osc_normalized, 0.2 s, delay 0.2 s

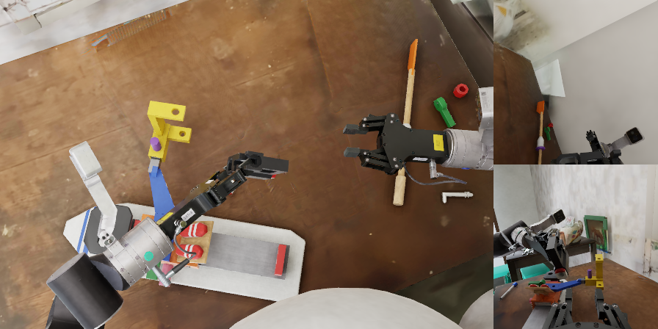R 305 -246 262, 48 87 10, 88 -47 -10, 29. L 338 -69 273, 28 -95 -12, -36 -22 91, 59. Camera 154 5 979, 25 -12 -96, -44 -90 0

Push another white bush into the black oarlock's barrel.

[0.000, 0.000, 0.000, 0.000, 0.000, 0.000, 0.14, -0.057, -0.192, -0.020, 0.149, -0.375, -0.161, 0.50]
